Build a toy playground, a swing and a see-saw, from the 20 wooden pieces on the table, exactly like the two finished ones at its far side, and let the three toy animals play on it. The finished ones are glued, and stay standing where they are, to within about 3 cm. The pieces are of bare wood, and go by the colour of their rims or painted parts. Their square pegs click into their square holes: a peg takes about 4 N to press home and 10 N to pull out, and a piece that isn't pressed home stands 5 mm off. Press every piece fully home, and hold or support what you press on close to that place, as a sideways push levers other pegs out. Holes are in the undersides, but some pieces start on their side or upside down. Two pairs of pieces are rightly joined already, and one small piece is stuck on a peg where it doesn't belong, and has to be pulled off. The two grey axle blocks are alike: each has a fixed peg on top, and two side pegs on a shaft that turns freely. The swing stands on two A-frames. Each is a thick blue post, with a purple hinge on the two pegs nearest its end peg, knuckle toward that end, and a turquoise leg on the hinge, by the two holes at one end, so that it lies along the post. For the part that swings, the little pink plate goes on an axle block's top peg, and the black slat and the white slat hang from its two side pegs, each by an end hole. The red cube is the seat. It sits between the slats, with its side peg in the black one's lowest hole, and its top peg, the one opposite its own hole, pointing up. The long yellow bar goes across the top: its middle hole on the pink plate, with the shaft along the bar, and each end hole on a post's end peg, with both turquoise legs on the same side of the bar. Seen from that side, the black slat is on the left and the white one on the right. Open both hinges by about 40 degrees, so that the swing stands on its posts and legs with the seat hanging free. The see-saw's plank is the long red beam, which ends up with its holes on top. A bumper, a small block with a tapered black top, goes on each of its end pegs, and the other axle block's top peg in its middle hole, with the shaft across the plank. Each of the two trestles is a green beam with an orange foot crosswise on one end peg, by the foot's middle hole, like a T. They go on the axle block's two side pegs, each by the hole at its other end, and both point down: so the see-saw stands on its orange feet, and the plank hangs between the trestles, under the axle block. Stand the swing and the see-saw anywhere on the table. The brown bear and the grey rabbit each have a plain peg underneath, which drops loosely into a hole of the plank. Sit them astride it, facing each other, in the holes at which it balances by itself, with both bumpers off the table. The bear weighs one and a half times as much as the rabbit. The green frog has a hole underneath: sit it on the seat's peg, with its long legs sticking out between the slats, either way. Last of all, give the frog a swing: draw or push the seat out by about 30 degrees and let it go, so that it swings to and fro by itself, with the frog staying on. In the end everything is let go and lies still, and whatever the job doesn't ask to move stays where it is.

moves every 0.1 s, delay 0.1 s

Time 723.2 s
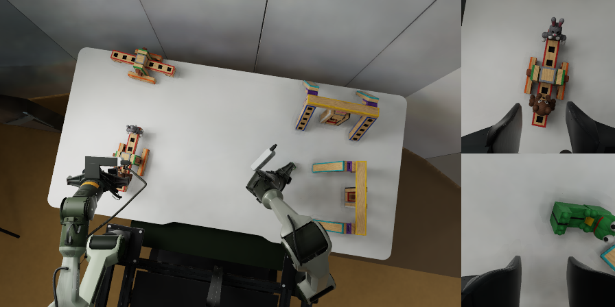C584 R544814259540591506561469573036 L409770269498589545600502499041

R503499496492476489500
R503499496492476489500
R503499497492476489500
R503499497492476488500
R502499498492476488500
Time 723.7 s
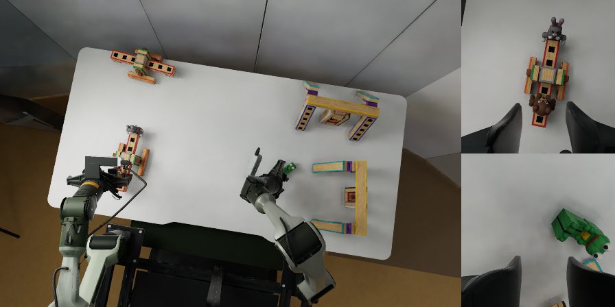C584 R543814260547587513530470591036 L409770269498589545600502499041

R501498498492476487500
R501498499492476487500
R501498499492476487500
R501498499492477487500
R500498499493477487500
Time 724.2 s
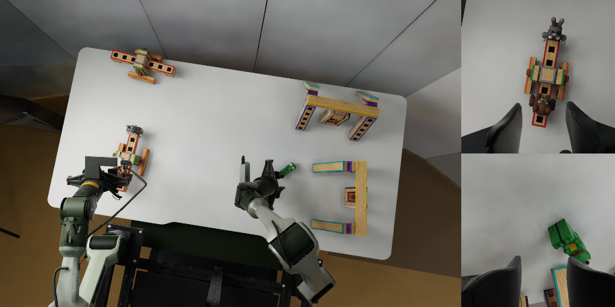C584 R541813261553582523491478597036 L409770269498589545600502499041

R499498500493477486500
R498498501493477486500
R498498501493477485500
R498498502493477485500
R502501502494481487500
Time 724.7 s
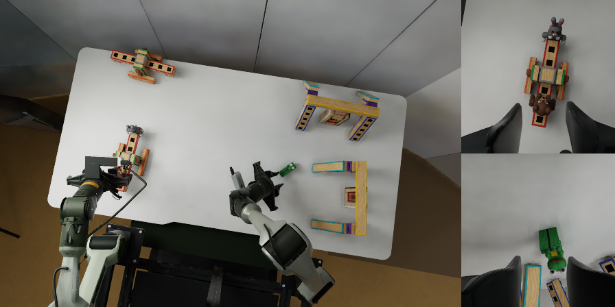C584 R538813263555576535458489590036 L409770269498589545600502499041

R505503503495486489500
R507504503496489491500
R506503502497492493500
R505502500498495495500
R505501498498498496500
